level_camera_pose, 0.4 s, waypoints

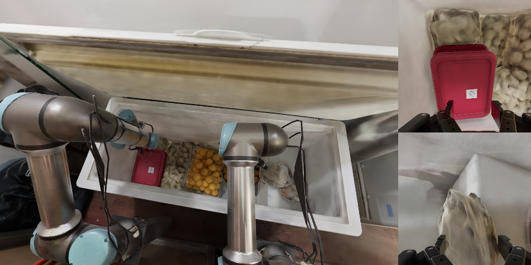R 316 1145 206, 78 37 -51, -39 92 7, 78. L -424 1056 325, -4 96 -28, 99 -1 -17, 60. Camera 1456, -6 92 38, 100 7 0
R579786302578537449461592507078 L394764331496596472599499483060

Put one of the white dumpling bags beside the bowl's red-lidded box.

R584791297578529444469595505078 L394764331495596471599500483060
